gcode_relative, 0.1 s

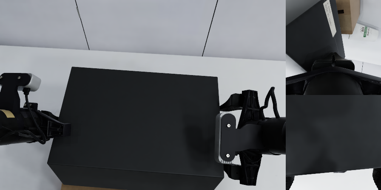R 236 -131 264, 35 42 -84, 93 -5 36, 100. L 250 190 270, 42 -45 -79, 25 89 -38, 0. Camera 2 18 815, 51 2 -86, 3 -100 0

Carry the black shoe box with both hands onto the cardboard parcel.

T1 G91 G1 X-9.3 Y1.0 Z-5.5 A0.2 B-0.3 C0.2 S99.8
T2 G91 G1 X-10.8 Y2.0 Z-6.5 A0.1 B0.0 C0.5 S0.0
